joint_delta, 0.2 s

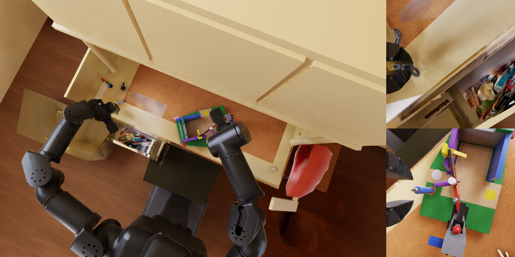R joints -121 -1 122 -57 -99 81 32, 520 -68 189, 0 0 -100, 75 -66 0, 33. L joints -105 75 -118 -73 -22 -35 -52, 464 543 47, 22 9 -97, -76 64 -11, 9. Camera 413 46 1126, 11 4 -99, 38 -93 0

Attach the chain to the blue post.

R500500500500500500500501 L485506508498507490482491
